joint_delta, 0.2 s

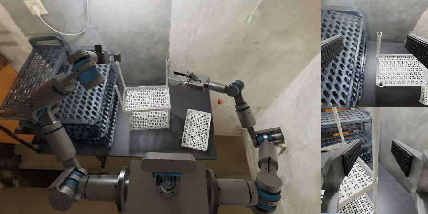R joints -38 66 63 -90 78 58 -26, 638 -27 448, 50 82 -28, 85 -52 0, 49. L joints -46 70 -15 -79 -87 109 -63, 536 288 676, 70 7 -71, 10 -100 0, 91. Camera -105 6 1318, 52 3 -86, 3 -100 -2

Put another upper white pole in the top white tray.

R503507496505492497504502 L500500500500500500500502
